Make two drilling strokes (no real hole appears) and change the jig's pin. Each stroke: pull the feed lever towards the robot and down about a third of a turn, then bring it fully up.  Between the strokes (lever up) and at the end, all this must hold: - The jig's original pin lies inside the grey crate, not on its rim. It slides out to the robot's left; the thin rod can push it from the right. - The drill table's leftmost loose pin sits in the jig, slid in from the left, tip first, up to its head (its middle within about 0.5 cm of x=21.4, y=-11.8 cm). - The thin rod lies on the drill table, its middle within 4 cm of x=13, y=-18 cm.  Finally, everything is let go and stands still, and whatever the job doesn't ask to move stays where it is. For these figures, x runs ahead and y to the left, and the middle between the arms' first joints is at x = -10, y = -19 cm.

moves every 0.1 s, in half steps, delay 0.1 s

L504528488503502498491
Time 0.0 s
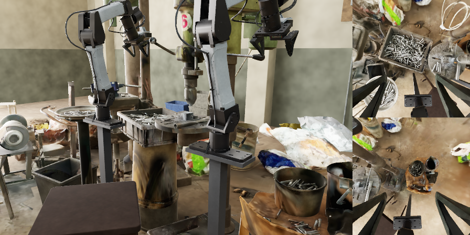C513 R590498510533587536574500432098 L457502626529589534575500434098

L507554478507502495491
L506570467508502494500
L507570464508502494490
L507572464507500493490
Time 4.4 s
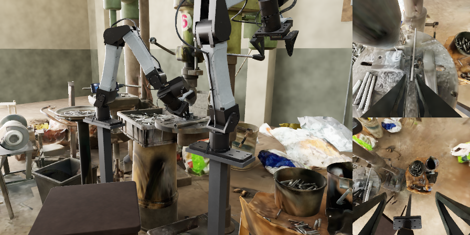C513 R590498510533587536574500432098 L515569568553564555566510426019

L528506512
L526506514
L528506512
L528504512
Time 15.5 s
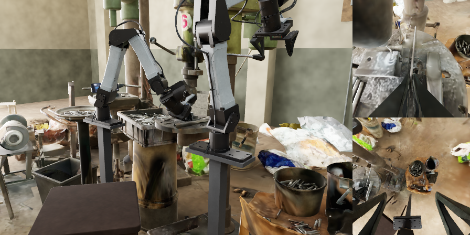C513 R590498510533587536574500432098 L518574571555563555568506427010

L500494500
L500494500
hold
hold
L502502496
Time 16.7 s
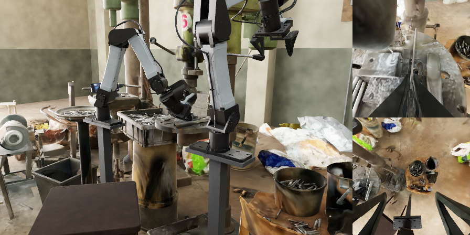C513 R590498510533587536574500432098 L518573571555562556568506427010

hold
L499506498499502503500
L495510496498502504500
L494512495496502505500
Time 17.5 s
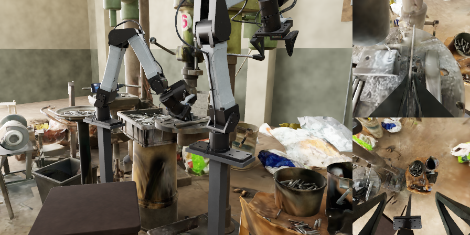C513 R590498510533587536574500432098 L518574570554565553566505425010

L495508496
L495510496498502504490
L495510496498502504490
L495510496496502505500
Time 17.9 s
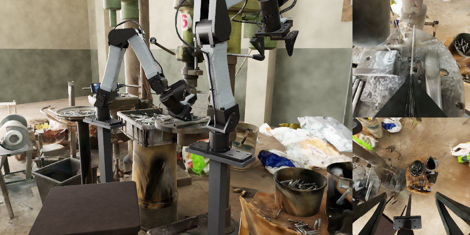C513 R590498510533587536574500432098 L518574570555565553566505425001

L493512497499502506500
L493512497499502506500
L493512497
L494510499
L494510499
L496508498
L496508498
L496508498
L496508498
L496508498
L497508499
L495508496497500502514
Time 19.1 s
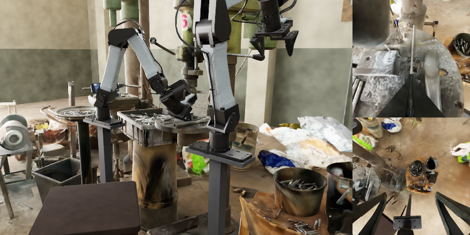C513 R590498510533587536574500432098 L518574569555565553566505425000

L495510493495502503507
L489510488491502504500
L488504486489500502500
L484502484486498505500
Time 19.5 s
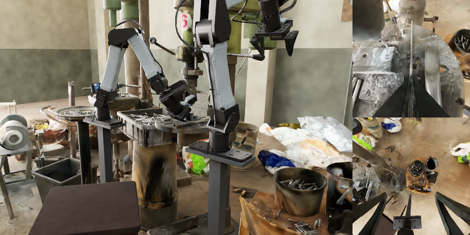C513 R590498510533587536574500432098 L517575568553567551565506424006

L480502482485498506500
L482502481483498504500
L482502481485500503500
L482502481487500502500
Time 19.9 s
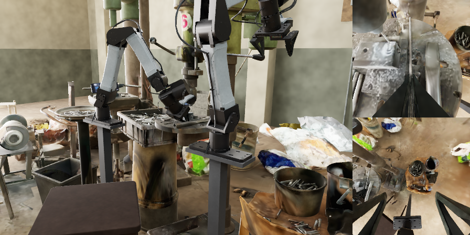C513 R590498510533587536574500432098 L515575567550572548565504425005

L483502478487500502500
L485502481488500501500
L489502484490500500500
L491502487493500500500
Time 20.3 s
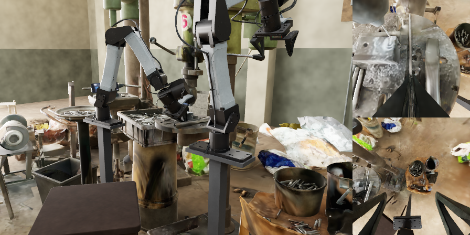C513 R590498510533587536574500432098 L513575566549575545566503425005

L492500488
L492500488
L495500489
L495500489
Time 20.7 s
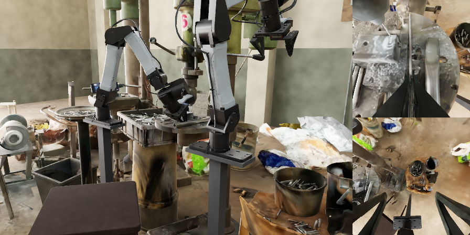C513 R590498510533587536574500432098 L513575565548575545566502425005

L496500491
L495502493
L497502495
L497502495
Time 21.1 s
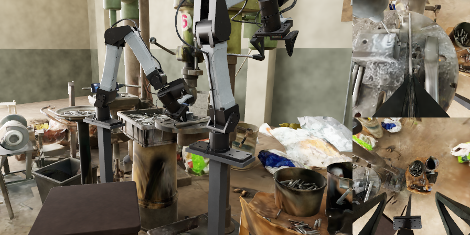C513 R590498510533587536574500432098 L513575565548576544566502425005

L498502497
hold
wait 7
L485498489500502500500
L474494479
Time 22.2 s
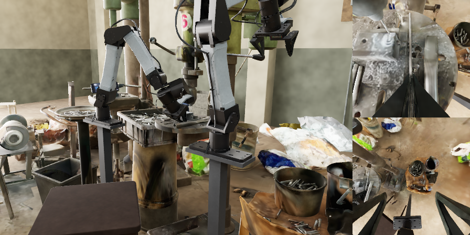C513 R590498510533587536574500432098 L512575564549576543565501424005

L462492470
L461492471
L473492482501496494500
L478492489503494493500
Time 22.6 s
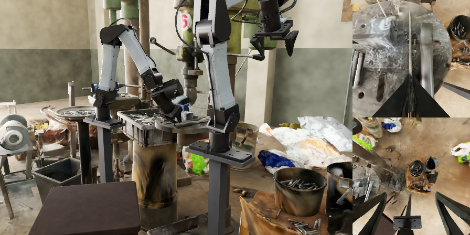C513 R590498510533587536574500432098 L506575558549577540562501422005

L478492493503494493500
L478492493504494495500
L482492495504494495500
L490492500504494495500
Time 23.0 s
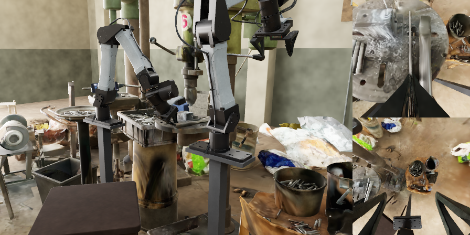C513 R590498510533587536574500432098 L502575554549577540562501422005

L493494500504494495500
L493494500504494495500
L490496500504494495500
L490496500504496495500
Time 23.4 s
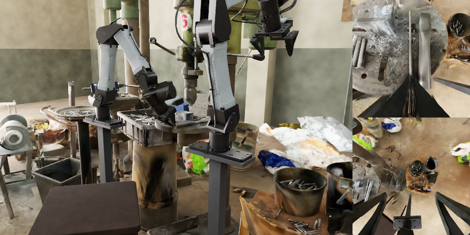C513 R590498510533587536574500432098 L500575552549577540563501422005

L493496500504496495500
L495496503502496496500
L499496506
L500496507
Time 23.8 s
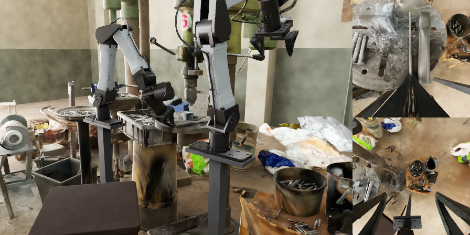C513 R590498510533587536574500432098 L499575551550577541564500423005

L500496507
L500496507
L500496507
L500496507
L500496507
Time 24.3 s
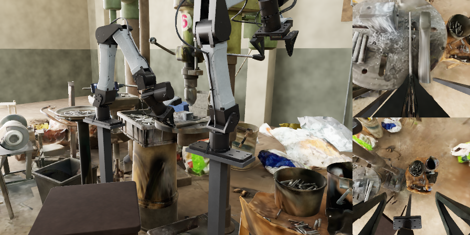C513 R590498510533587536574500432098 L499575551550577541564499423005

L502496506
L502498506
R491490511512506507482 L502498506504500499505
R479480522523512513482 L502498506504500499505
R468468531535518520476 L502470506503504498500
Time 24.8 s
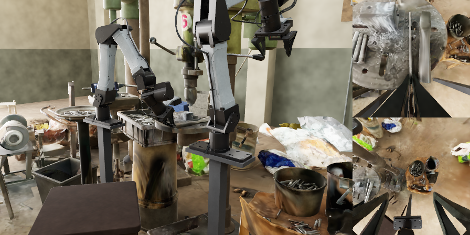C513 R590498510533587537573502432085 L498575551550577541564499423008

R461458539543520524484 L500440507502506499500
R455448541549520525486 L501422516501520494506
R452440543551520525493 L515412521497534488506
R449436542550520527500 L510434536499542488509
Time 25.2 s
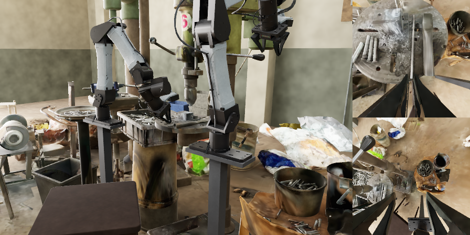C513 R586496514527583548564522427061 L494569554549578539560501420014

R445434540548518530500 L507454542504548492507
R446434537547516533500 L499470542508552497510
R444434536547516536500 L498472540508554497507
R439432532545514537500 L502470535507556495510
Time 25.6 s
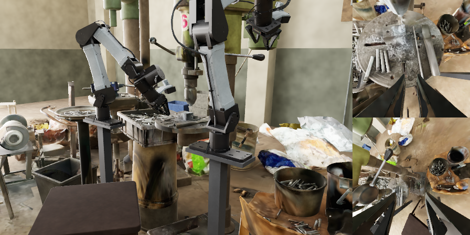C513 R580489519520576562552546428059 L492564562558577527545498410026

R437432529544512540500 L504470534505558494507
R435430525543510541500 L507470532504560492510
R434430524541508542500 L507470532504562492507
R431428520538504544500 L510468529505566489511
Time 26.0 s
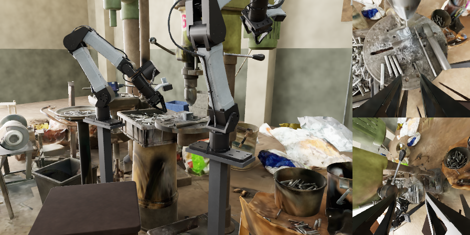C513 R572482523512566574536567435059 L489563572562577514526498403039

R429428517537502547500 L512466528504566488508
R426430512536500548500 L512468528504568488512
R424430509534498549500 L519462531504568485509
R420430504530496550500 L532448539505568479513
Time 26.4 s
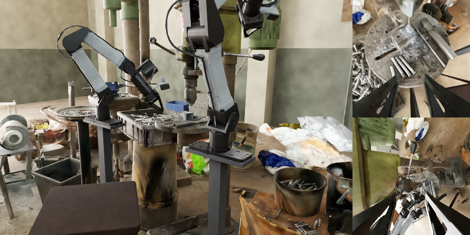C513 R564474526501554584517583446059 L486563580561579498503495400055

R421430501528494551500 L538442544506568474509
R420430497526492552500 L542442551510568472513
R419430492523490552500 L544444557510566469509
R417432489520488554500 L545446566512564468514
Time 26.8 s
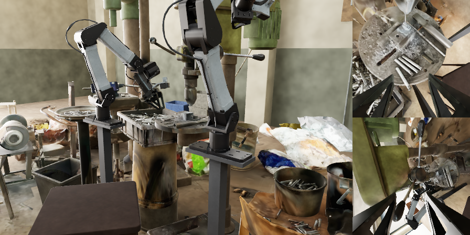C513 R555467526488542590495590457059 L485563587557579477478488403072

R419434488517484554500 L544450572513562467510
R427450497510480554500 L548456574517560464513
R436462510505476550500 L551462574518558466509
R445476518500472549500 L559480564516558467510
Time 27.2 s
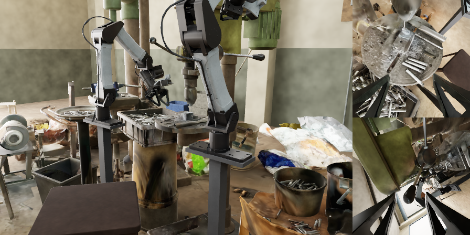C513 R545460526473531591475589462059 L488560595551575459453485413090

R450488522494470548500 L567494558517556469506
R463498523489474544500 L568508539516546470500
R472502519489478537500 L562510523515534473500
R475500513492482527500 L556506510511526478500
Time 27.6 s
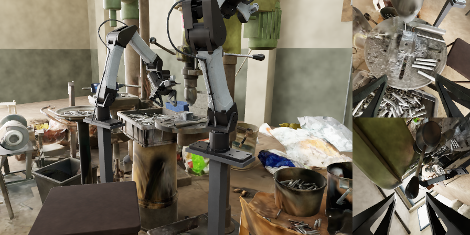C513 R539458530455526586462581456059 L494563601545573448433489427097

R477500509495484521500 L554502509511520480500
R476496504497486517500 L551498514509516482500
R481498504497488514500 L547496516508512483500
R483500507496488515500 L540492519508508483500
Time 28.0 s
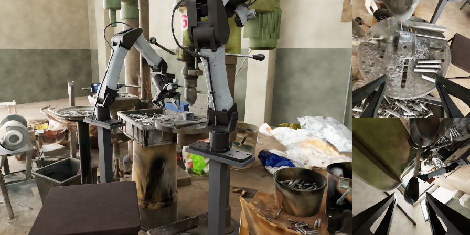C513 R537459532448524582457576450059 L498567600541572445426491434097

R481502508495486518500 L534488518508506483500
R478502510494484519500 L532484519509504484500
R478502510493484522500 L532484519507504485500
R481500508494486519500 L531484520507504485500
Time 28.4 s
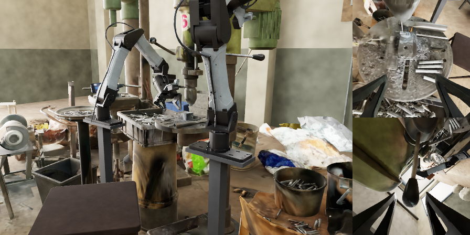C513 R535459534442522578455571446059 L498567599541572444425492435097

R485500503495490513500 L531484520507504485500
R487498499498492508500 L522488514505502487500
R489496498499494506500 L515494507502502492500
R489496498499494506500 L507498503
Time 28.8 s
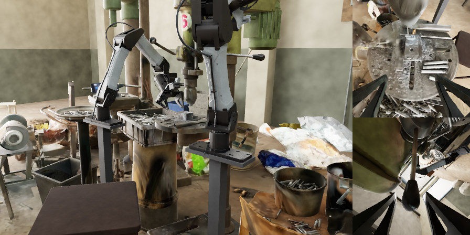C513 R534460535439521576453568444059 L502566602544572446424498436097

R489498498499496506500 L504498502
R493498497
R496498498
R495498496
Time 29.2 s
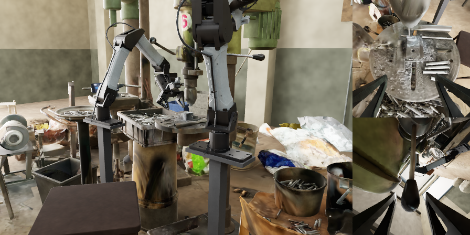C513 R533459535437520575452566442059 L502565602545571445423499436097

R498498497
R498498497
hold
hold
hold
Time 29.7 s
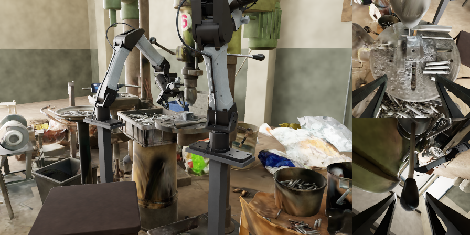C513 R533459534437520575452566442059 L503565602545571445423499436097

hold
hold
hold
R501500502502500499470
R501502502502500499470
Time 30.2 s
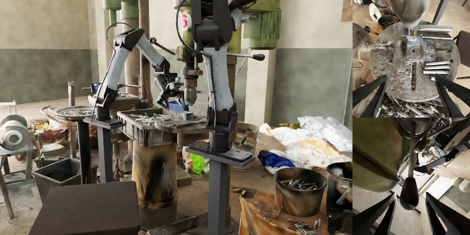C513 R533459534437520575452566442051 L503565602545571445423499436097

R500502500500500500486
hold
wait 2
R480518489509496489506
R461532478522492475500
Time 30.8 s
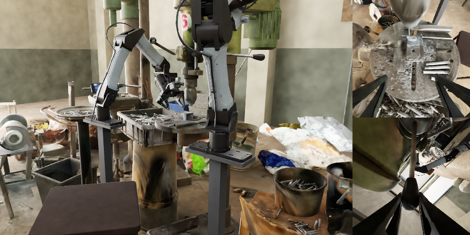C513 R533459534437519575453568443034 L503565602545571445423499436097

R448548470527490465500
R446556471527488462500
R450562473527486462500
R453566474527486462500
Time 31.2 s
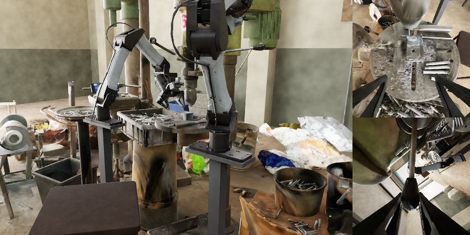C513 R524466530436519574470583453034 L503565602545571445423499436097

R458572478526484460500
R462574480525484459500
R466578482525484459500
R471582486524484457500
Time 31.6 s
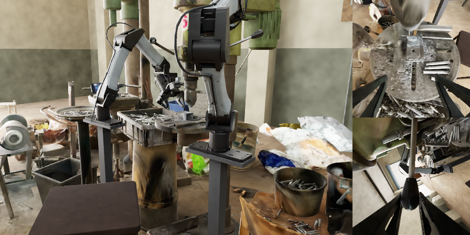C513 R517477526434522572494594466034 L503565602545571445423499436097

R477584487523482455500
R480584489523482455500
R486586490523482453500
R491588494523482453500
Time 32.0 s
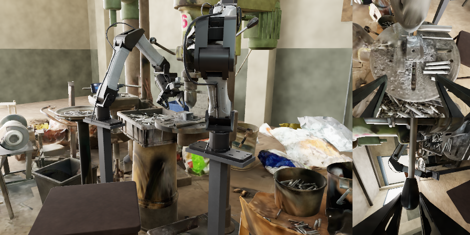C513 R513490524434528570519596480034 L503565602545571445423499436097

R498588497522480451500
R502590499521482449500
R509590503520482448500
R516592506519482446500
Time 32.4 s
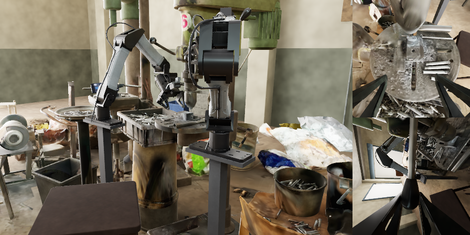C513 R513503523435536567542590493034 L503565602545571445423499436097

R522590511518482444500
R529590514516484443500
R537588518516484443500
R542588522514484442500
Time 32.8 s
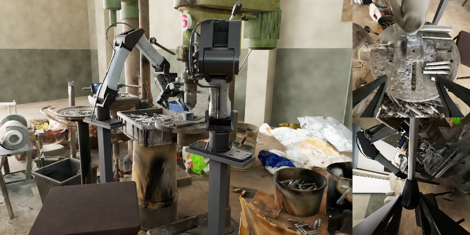C513 R515516525441546566564576505034 L503565602545571445423499436097

R549586525513486440500
R555582528513488440500
R563578532511490439500
R567574534510490437500
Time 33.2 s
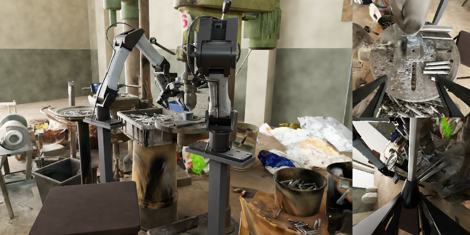C513 R521528528450556566581556515034 L503565602545571445423499436097

R572568538510492437500
R578562539510494437500
R558542528506498455500
R537524516502500472500
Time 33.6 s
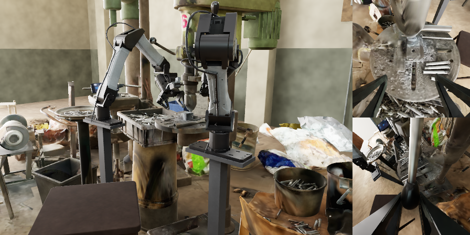C513 R531537533464564568593530522034 L503565602545571445423499436097

R499498496497502502500
R472482480491504523500
R454466471488506540500
R444450468488508550500
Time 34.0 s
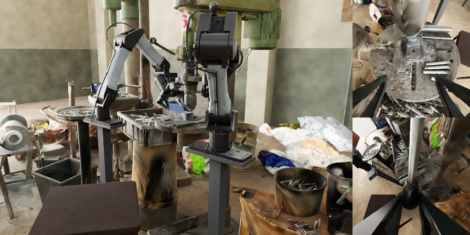C513 R530537533463564568593531521034 L503565602545571445423499436097

R445442470485510552500
R446436471484510555500
R450430473482512556500
R453424474482512556500
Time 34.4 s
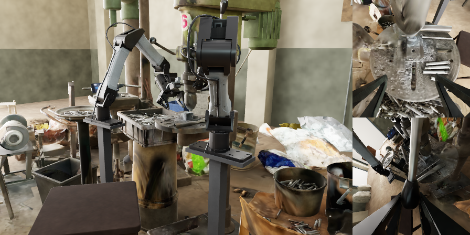C513 R522528528451556566583554516034 L503565602545571445423499436097

R458418478481514557500
R462414480479514558500
R469410483477516559500
R473406485477516559500
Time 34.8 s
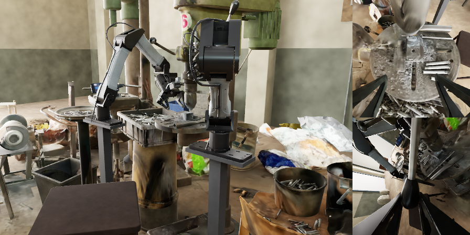C513 R515517525441546566566575506034 L503565602545571445423499436097

R479402488476518557500
R486400490475518556500
R494398495474518554500 L501502497501500502470
R501400497474518554500 L502504496501500502470
